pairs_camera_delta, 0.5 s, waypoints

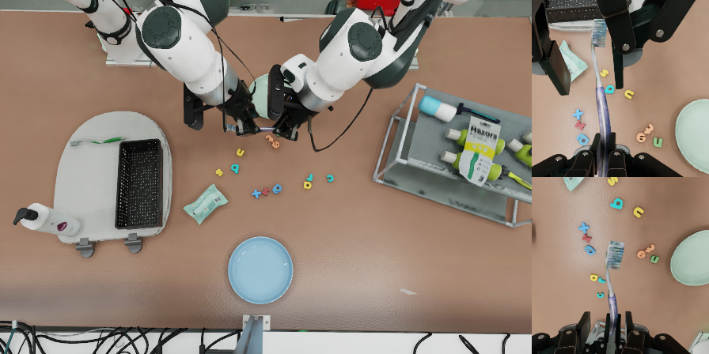R -27 -136 793, 36 26 89, -9 -95 31, 40. L 32 -128 843, -41 29 87, 2 -95 32, 12. Camera 1035, 1 -33 -95

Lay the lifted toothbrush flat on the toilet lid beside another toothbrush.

R: position x=+14 y=+7 z=+38 rotation rx=+0.9 ry=-0.7 rz=-2.0 grip=+1 | L: position x=+0 y=+0 z=-1 rotation rx=-0.1 ry=-0.1 rz=-0.1 grip=-12
